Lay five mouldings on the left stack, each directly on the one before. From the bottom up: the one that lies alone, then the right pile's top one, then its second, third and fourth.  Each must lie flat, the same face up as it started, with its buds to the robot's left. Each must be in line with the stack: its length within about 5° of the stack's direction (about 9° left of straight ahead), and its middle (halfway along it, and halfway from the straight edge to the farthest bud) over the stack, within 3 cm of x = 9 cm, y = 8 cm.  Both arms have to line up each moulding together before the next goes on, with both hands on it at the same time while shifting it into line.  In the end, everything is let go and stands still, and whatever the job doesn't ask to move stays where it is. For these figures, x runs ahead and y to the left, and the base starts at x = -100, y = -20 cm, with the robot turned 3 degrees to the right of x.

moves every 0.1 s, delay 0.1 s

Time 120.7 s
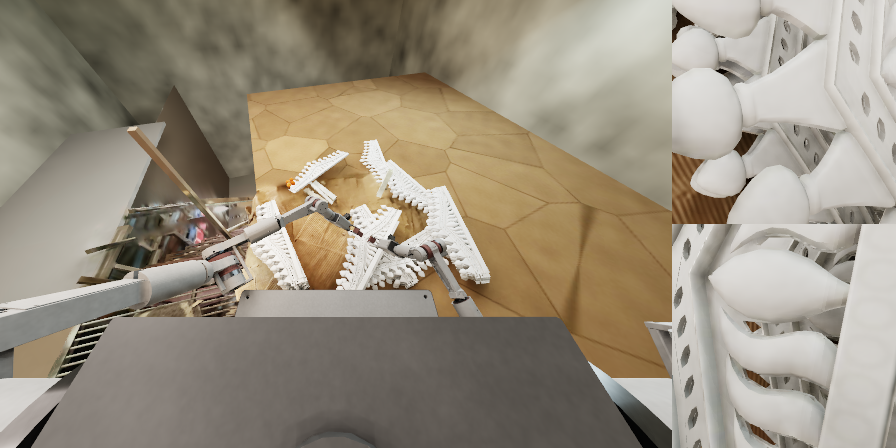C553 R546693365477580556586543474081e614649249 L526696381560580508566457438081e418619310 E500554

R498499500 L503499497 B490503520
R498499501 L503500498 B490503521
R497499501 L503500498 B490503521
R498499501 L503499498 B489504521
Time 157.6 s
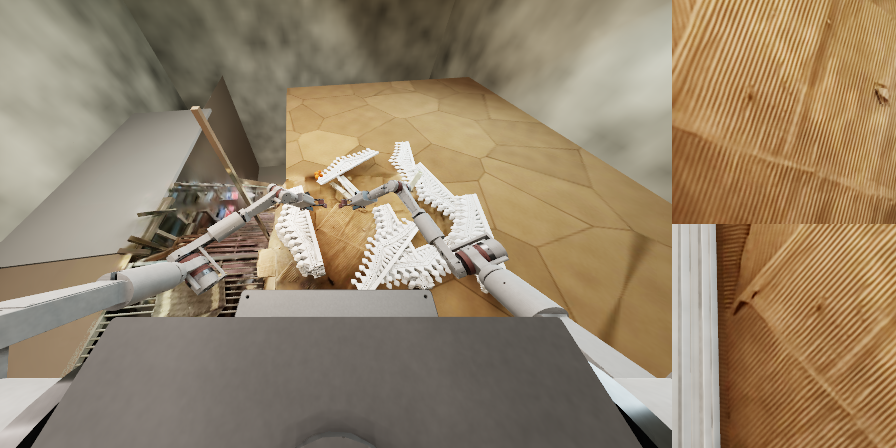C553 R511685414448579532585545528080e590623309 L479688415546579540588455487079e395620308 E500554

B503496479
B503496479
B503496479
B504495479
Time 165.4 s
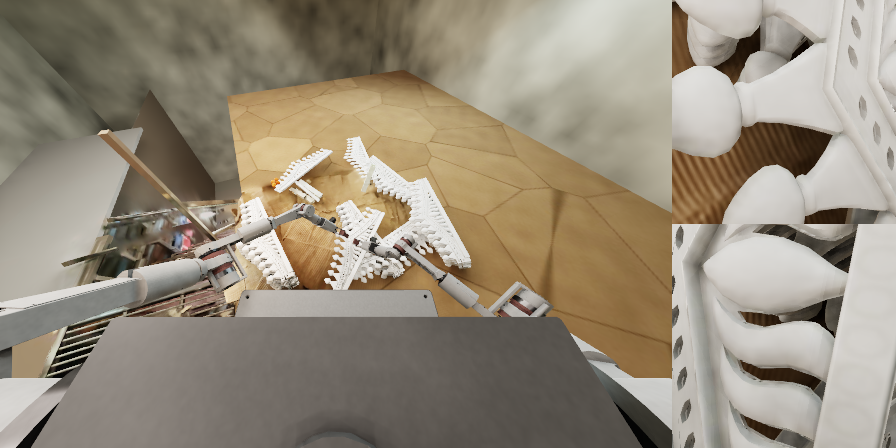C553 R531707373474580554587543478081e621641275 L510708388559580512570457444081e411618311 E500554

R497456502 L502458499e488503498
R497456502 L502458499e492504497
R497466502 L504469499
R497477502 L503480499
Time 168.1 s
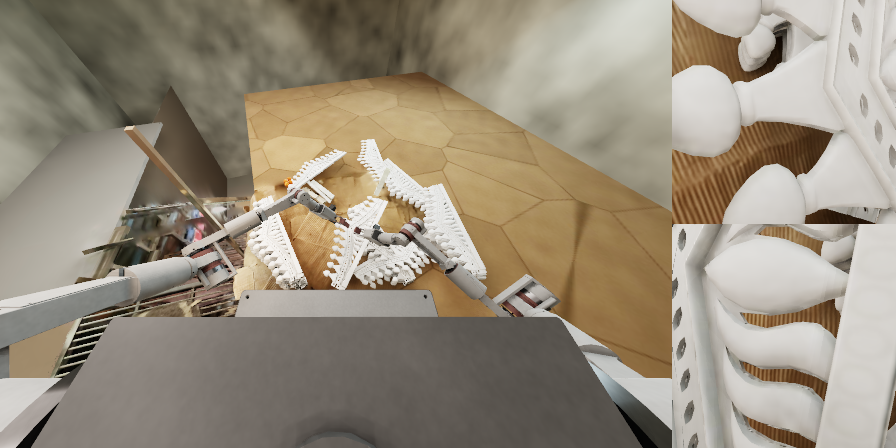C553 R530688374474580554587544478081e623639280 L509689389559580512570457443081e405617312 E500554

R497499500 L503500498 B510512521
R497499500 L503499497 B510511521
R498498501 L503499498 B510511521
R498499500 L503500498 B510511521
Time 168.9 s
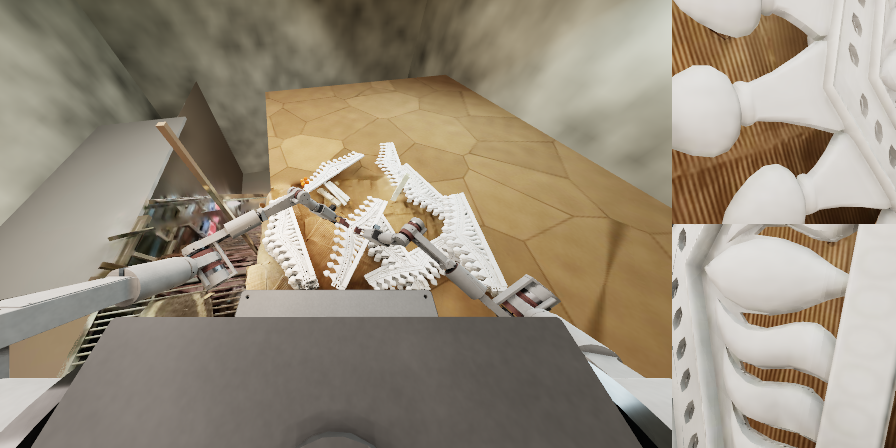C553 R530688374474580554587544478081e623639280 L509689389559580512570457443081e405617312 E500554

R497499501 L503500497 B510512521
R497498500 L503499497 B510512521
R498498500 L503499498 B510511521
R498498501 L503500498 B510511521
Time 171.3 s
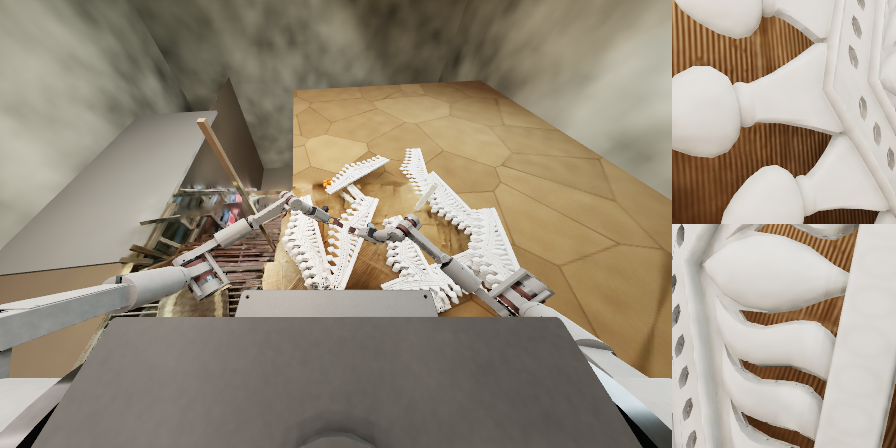C553 R521689375466580549590543491081e620637286 L498689388556580520578457454081e396624304 E500554

R474499505501490501500 L476502495500490499500
R473499505500489501500 L476502495500491499500
R473499504500490500500 L476501495499491499500
R473499505501490500500 L476501495499490499500
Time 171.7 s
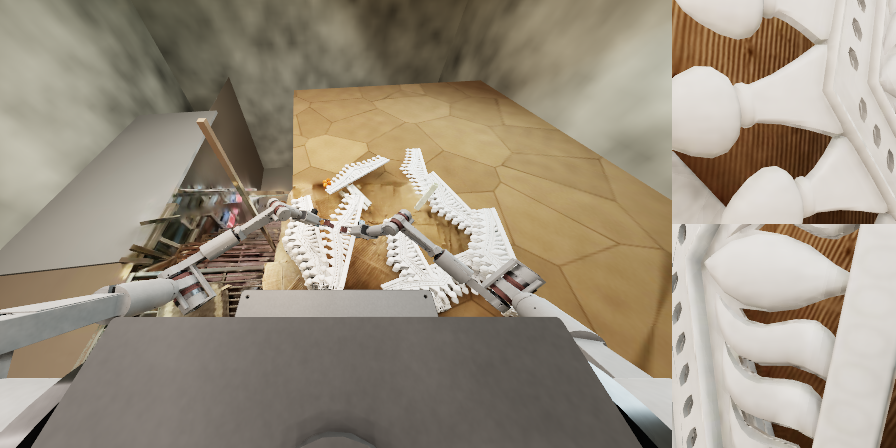C553 R511689377459580544590544504081e616634292 L486690387553580529584457466081e387629296 E500554

R473499504501489501500 L477502495500490499500
R473499504500490501500 L477502495500491500500
R473499505500490500500 L477502495499491500500
R472499505501490500500 L478501495500490499500
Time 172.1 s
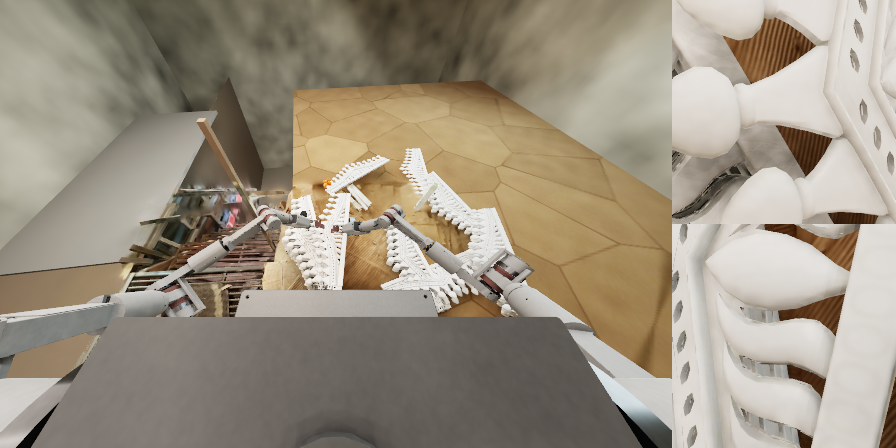C553 R500689379453580537588544518081e609632297 L475690385547580536588458479081e381633287 E500554

R472499505501490500500e477497508 L478501495500490499500
R472499504500490501500e474498507 L478502495499491499500
R471499503500490501500 L478501496500491499500
R471499503500490500500 L478500496500490499500
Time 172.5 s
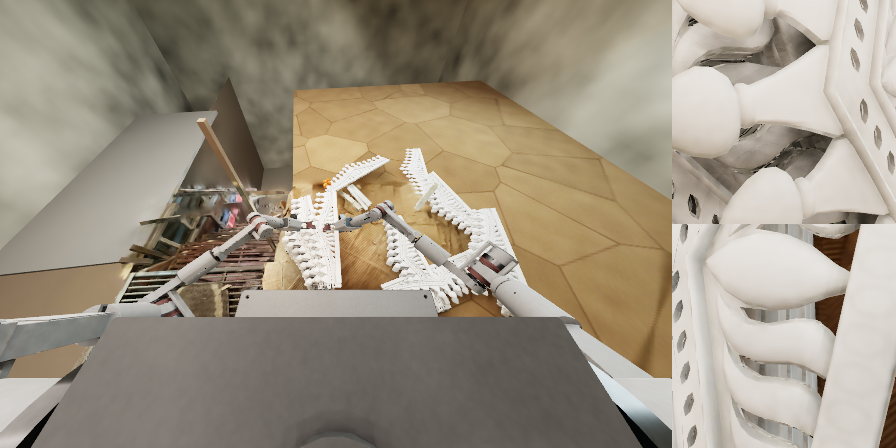C553 R489690381448580530584544531081e600629302 L464691384541580543590458492081e377636279 E500554

R471499504500490501500 L479501495500490499500
R473499504500491501500 L481501496500491499500
R475499503500491500500e471494505 L483502496499492499500
R482498501500494500500e478498500 L490500498500495499500
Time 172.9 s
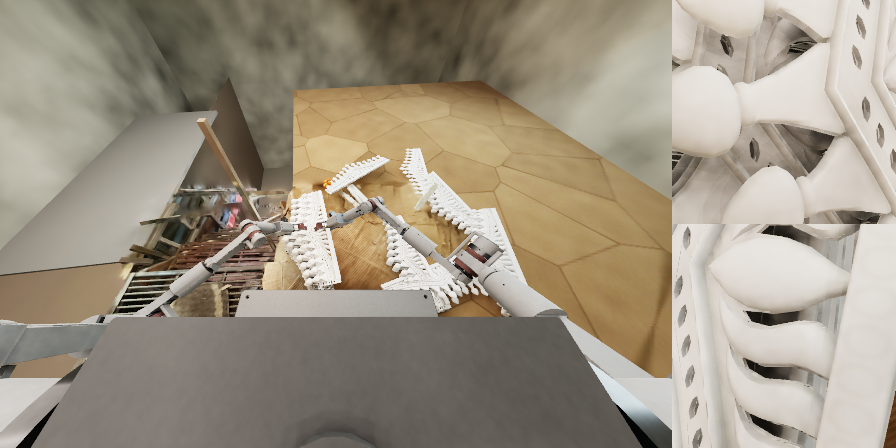C553 R479690384444580522579544543081e591626306 L454692381535580548590458505081e375639271 E500554

R488498499 L497499498
R494499499
R497499499 L503499500
R498499499 L503499500
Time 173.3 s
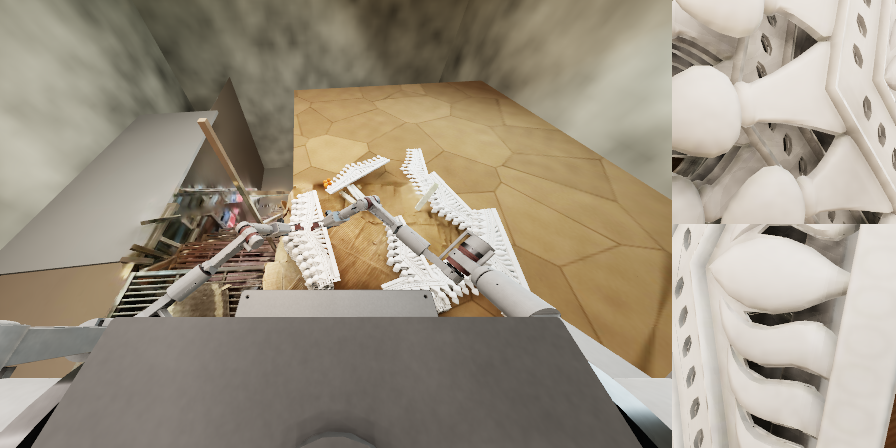C553 R477690384444580521579544543082e586625307 L452692381534580549590458507082e374639269 E500554

R497499498 L504498500
R497499498 L504498500
R497499499 L504499500
R497498499 L504499500
R497499499 L504499500
R497499498 L503498500
R497499498 L503498500
R497499499 L504499500
R497499499 L504499500
R497499498 L504498500
R497500499 L504500500
R497502500500498501500 L504502500
R498505500 L504505500499499499500
R498508500 L504508501
R498508500499499500500 L502508500499499498500
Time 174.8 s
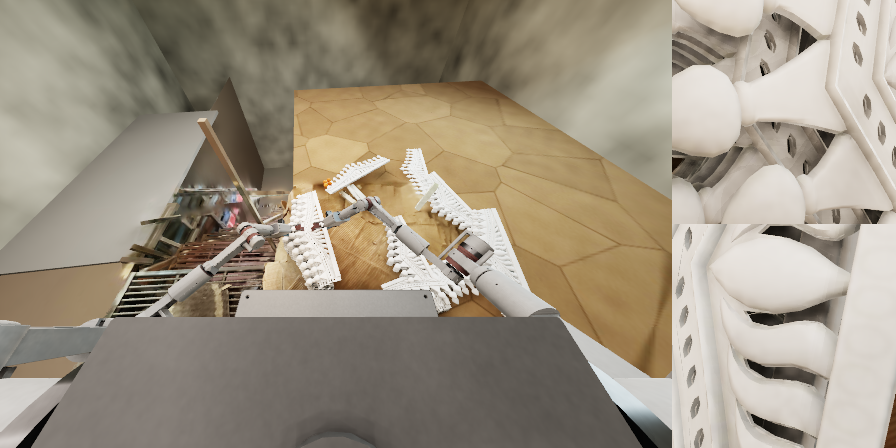C553 R477692384443580520578544545082e585625307 L452695381534581548590458508082e375639269 E500554

R499507500 L500507499
R497504499 L497504498
R495502498 L494502497
R491501496 L492501497
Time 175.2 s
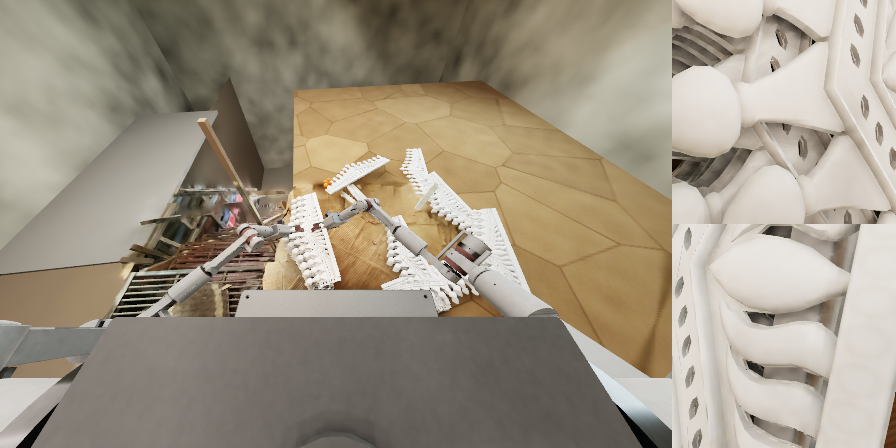C553 R476694384443580519577545545082e583625306 L451696381535580549589456508082e374639268 E500554

R488500495 L490501497
R487500496 L490500496
R488500496 L490500496
R489499496 L491500497
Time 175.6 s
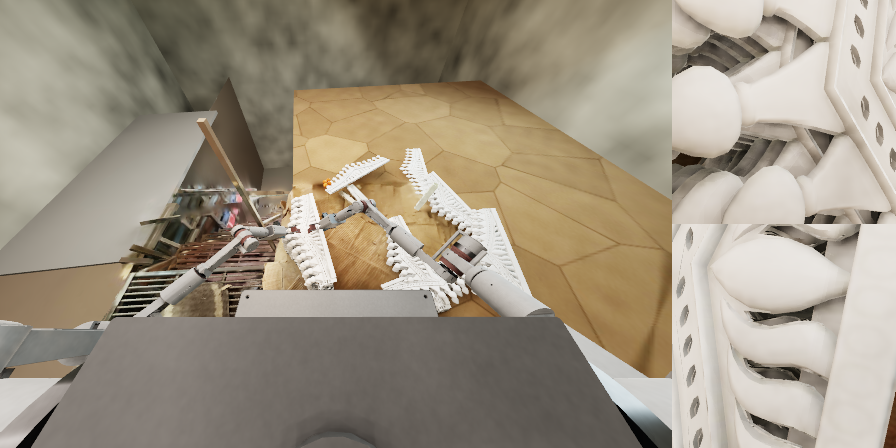C553 R472694383442580519577545544082e580625306 L446696380535580549589456508082e370639266 E500554

R489500496e488501497 L492500497
R494500498e492501497 L495500498
R498500499 L497501499
R503501500 L497501498
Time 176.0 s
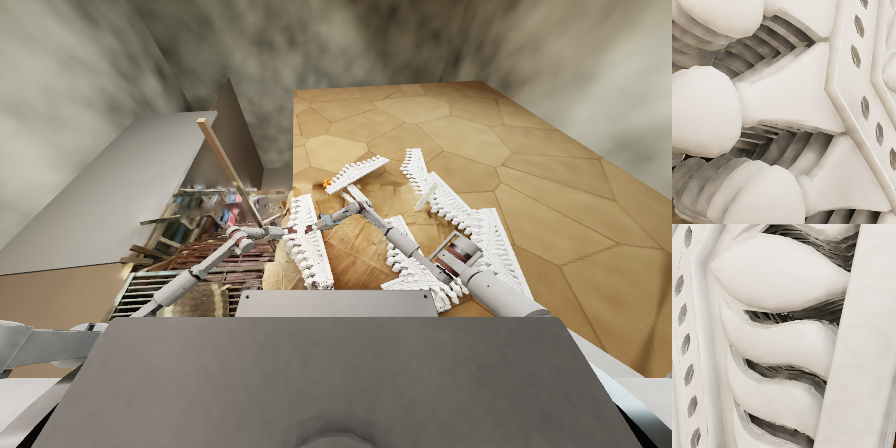C553 R469694382443580519577545545082e578625305 L443696379535580549589456508081e367638265 E500554

R505501501 L495500498
R507496502 L493495498
R509490503 L491490497
R506480503 L494481498
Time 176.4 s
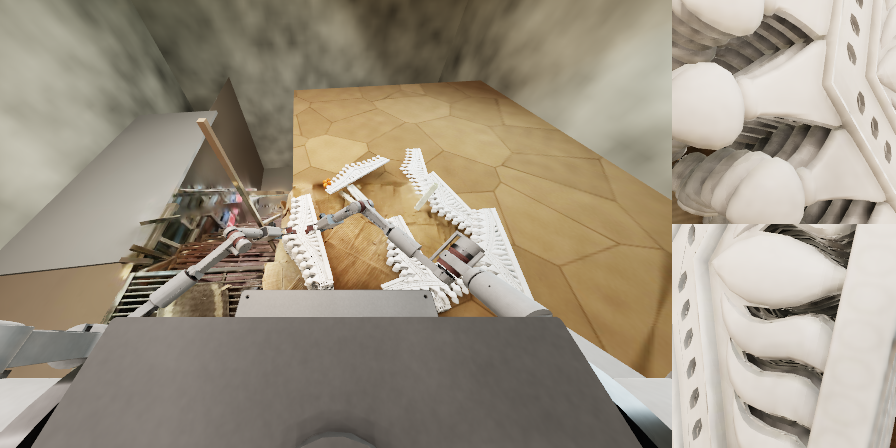C553 R471692382442579518577546545080e580625306 L442694378536580549589455507079e365637264 E500554

R503473502 L498473499
R501469501501500500500 L500470500501500500500
R501469501 L499468501
R501477501502499500500 L499476501501500501500
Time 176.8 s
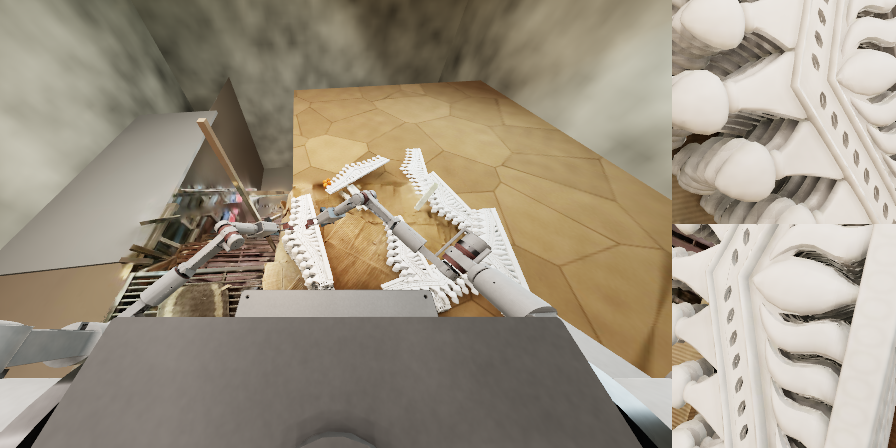C553 R472679382442579518577546545080e583623308 L441682376536580549589455508079e363635266 E500554

R501485501e500501499 L500484501
R501494500e497503497 L500493500e494496503
Le494497502
hold
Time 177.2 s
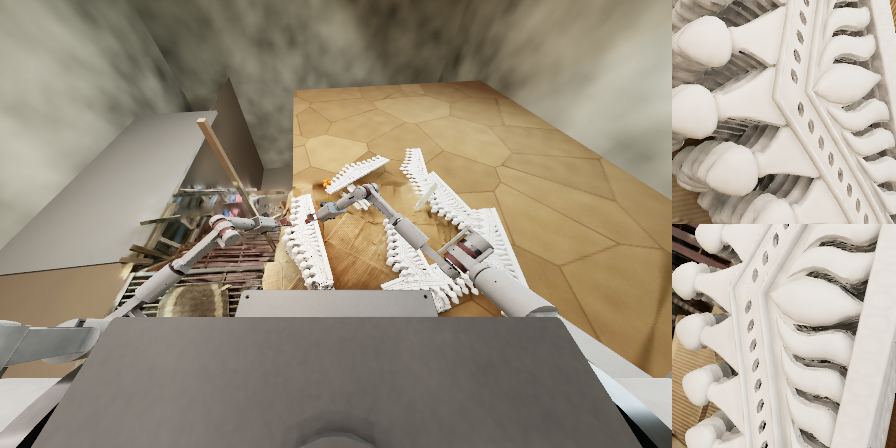C553 R472675383442579519576545546080e584623308 L440677377535580549589456508079e361633268 E500554

hold
hold
hold
hold
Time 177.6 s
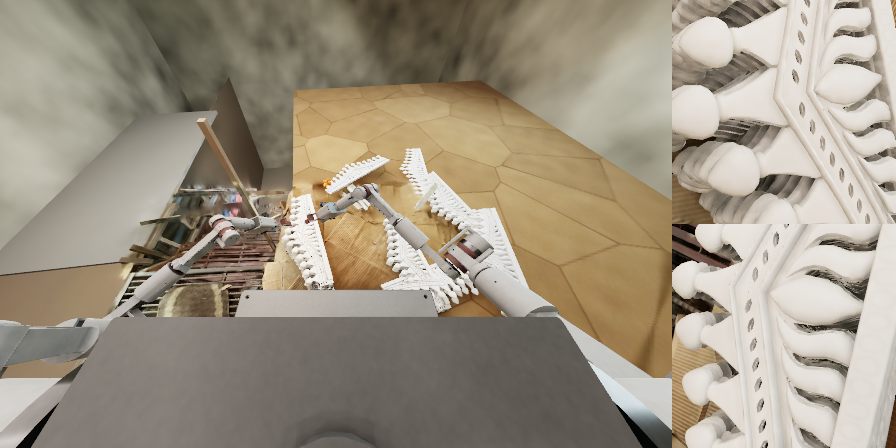C553 R472675383442579519576545546080e584623308 L440677377535580549589456508079e361633268 E500554

hold
hold
hold
hold
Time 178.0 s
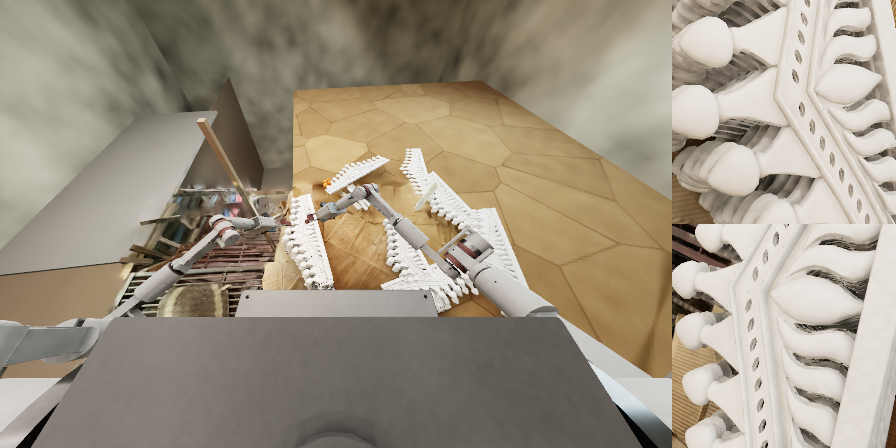C553 R472675383442579519576545546080e584623308 L440677377535580549589456508079e361633268 E500554

hold
hold
hold
hold
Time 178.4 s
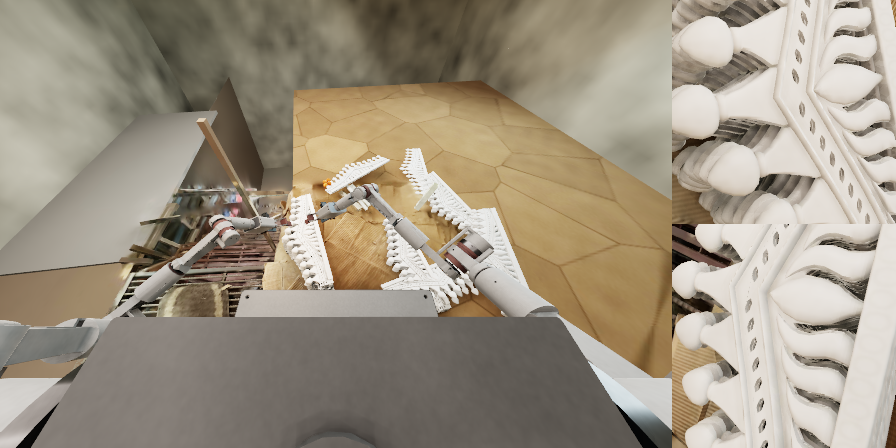C553 R472675383442579519576545546080e584623308 L440677377535580549589456508079e361633268 E500554

done
